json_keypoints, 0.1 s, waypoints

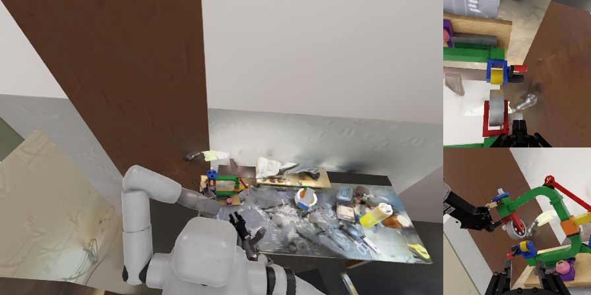R 327 -95 132, 81 54 23, 57 -67 -48, 36. L 426 65 201, 64 20 -74, -26 96 3, 0. Camera -102 -39 1193, 65 4 -76, 8 -100 2
{"right": {"points": [229.6, -158.9, 104.5, 311.2, -76.0, 144.9, 343.1, -113.2, 118.5]}, "left": {"points": [348.4, 41.0, 289.5, 423.1, 74.4, 201.1, 428.4, 55.1, 200.6]}}

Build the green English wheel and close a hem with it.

{"right": {"points": [229.3, -159.0, 104.8, 310.7, -75.9, 145.5, 343.0, -113.5, 118.8]}, "left": {"points": [350.7, 40.7, 289.5, 425.6, 74.0, 201.4, 430.9, 54.8, 200.8]}}
